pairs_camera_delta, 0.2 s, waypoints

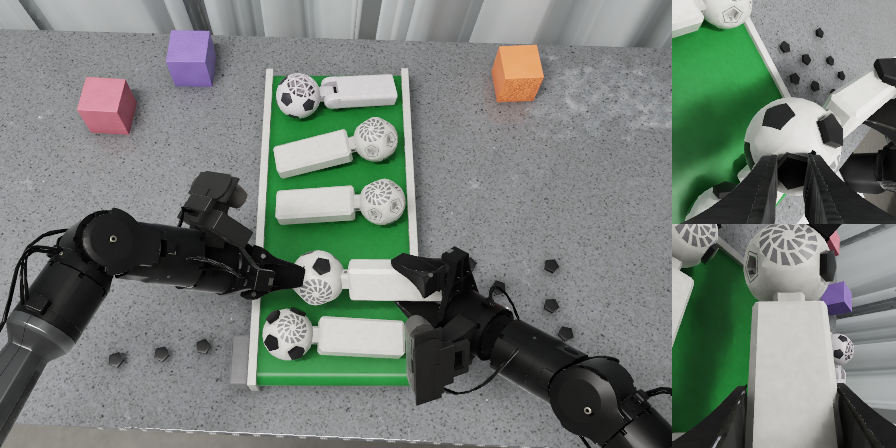R 77 65 723, -64 -36 68, -8 -84 -53, 44. L -54 54 721, 79 15 59, 58 13 -80, 18. Camera 850, -1 -42 -91

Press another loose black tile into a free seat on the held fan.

R: position x=-3 y=+1 z=-3 rotation rx=+0.2 ry=-0.3 rz=-0.5 grip=-44 | L: position x=-1 y=+1 z=-2 rotation rx=-0.1 ry=+0.0 rz=+0.0 grip=+13
